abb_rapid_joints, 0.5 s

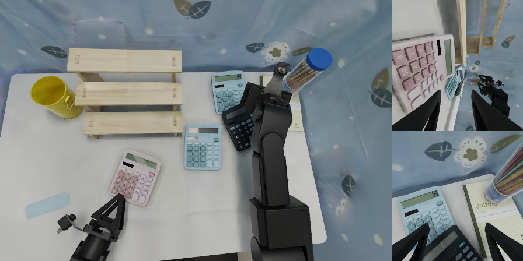R joints -20 4 1 -84 2 -19 57, 544 -290 139, 69 -27 -67, -33 -94 3, 75. L joints -30 -5 -3 109 87 3 -21, 277 129 90, 86 -43 -27, 24 -12 96, 41. Camera 296 -26 663, 26 -10 -96, -9 -99 8
T_ROB_R: MoveAbsJ [-19.8,4.3,1.4,-84.1,2.2,-18.9,57.2], vmax, fine, tool0;
T_ROB_R: g_MoveTo 74.5;
T_ROB_L: MoveAbsJ [-30.0,-4.6,-3.1,108.6,86.8,2.9,-20.7], vmax, fine, tool0;
T_ROB_L: g_MoveTo 40.9;

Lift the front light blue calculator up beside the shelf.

T_ROB_R: MoveAbsJ [-20.3,0.8,4.9,-83.2,4.0,-18.4,65.3], vmax, fine, tool0;
T_ROB_R: g_MoveTo 62.0;
T_ROB_L: MoveAbsJ [-26.9,-1.6,-4.4,114.6,87.2,7.6,-19.9], vmax, fine, tool0;
T_ROB_L: g_MoveTo 41.9;
